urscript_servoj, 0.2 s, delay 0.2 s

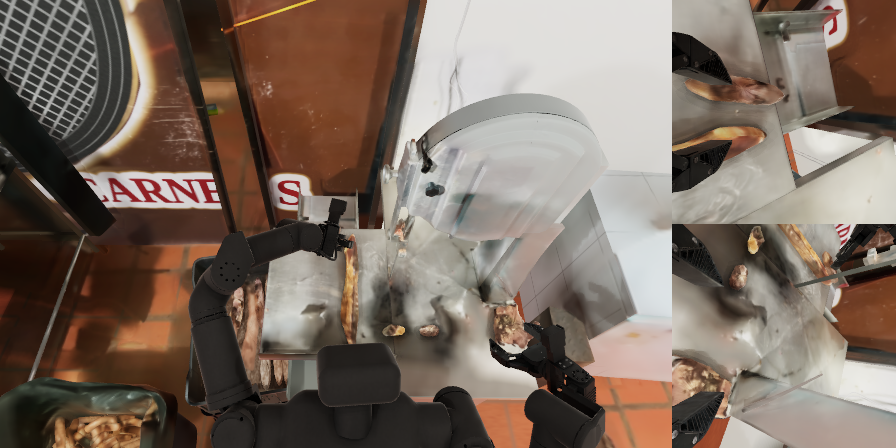R joints 33 -24 -78 -153 -17 72 79, 270 -434 674, 74 31 -60, 40 -92 2, 108. L joints 66 161 56 -83 149 26 37, 604 24 577, 49 -16 -86, -27 -96 2, 66. Camera -96 40 1735, 55 -1 -83, 1 -100 1
servoj([0.5710, -0.4156, -1.3554, -2.6781, -0.2976, 1.2538, 1.3835]) # right
rq_move(0) # right
servoj([1.1477, 2.8103, 0.9860, -1.4410, 2.6016, 0.4554, 0.6533]) # left
rq_move(99) # left

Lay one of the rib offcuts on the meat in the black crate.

servoj([1.1368, 2.8254, 0.9458, -1.3189, 2.5669, 0.5454, 0.5614]) # left
rq_move(100) # left
